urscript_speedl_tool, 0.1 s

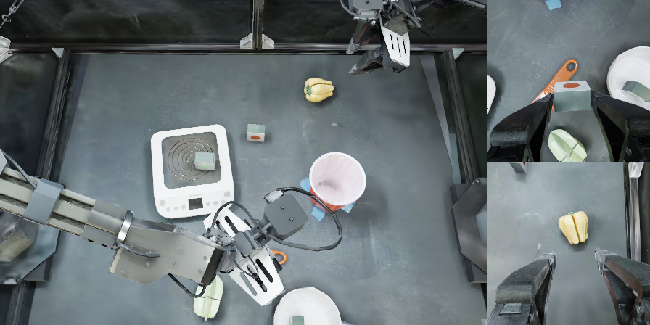R 209 687 503, -54 84 -1, 0 1 100, 41. L 29 708 138, 37 90 22, 58 -4 -82, 36. Camera 823, 0 92 39, 100 0 0

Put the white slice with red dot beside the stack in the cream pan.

speedl(in_tool([0.000, 0.000, 0.000, 0.00, 0.00, 0.00]), a=5) # right
rq_move(76) # right
speedl(in_tool([0.042, 0.223, 0.034, -0.60, 0.11, 1.11]), a=5) # left
rq_move(255) # left
